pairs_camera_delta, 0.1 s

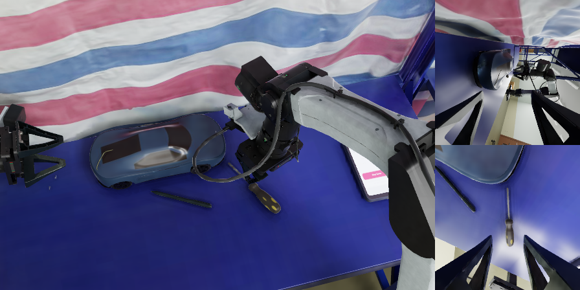R 79 48 846, -16 55 82, 77 -45 45, 52. L -300 13 837, 94 -10 34, 23 -56 -80, 78. Camera 833, 0 -50 -86

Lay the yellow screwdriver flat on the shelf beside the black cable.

R: position x=+10 y=+14 z=+6 rotation rx=+1.4 ry=+5.0 rz=-4.0 | L: rotation rx=+0.1 ry=+0.0 rz=+0.0 grip=+1
